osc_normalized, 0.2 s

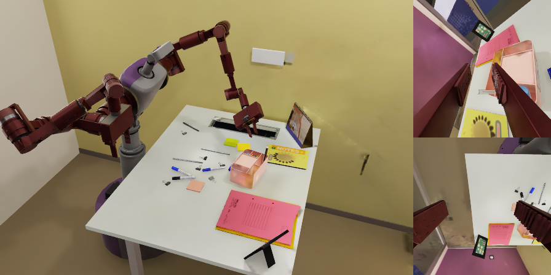R 182 -473 417, 0 1 -100, -1 100 1, 92. L 594 109 216, 47 -81 -35, -74 -15 -65, 28. Camera 918 -1470 1279, -29 77 -56, 94 35 0

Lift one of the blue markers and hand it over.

[0.000, 0.000, 0.000, 0.000, 0.000, 0.000, -1.00, -0.110, -0.075, -0.080, 0.194, -0.209, -0.259, 0.40]
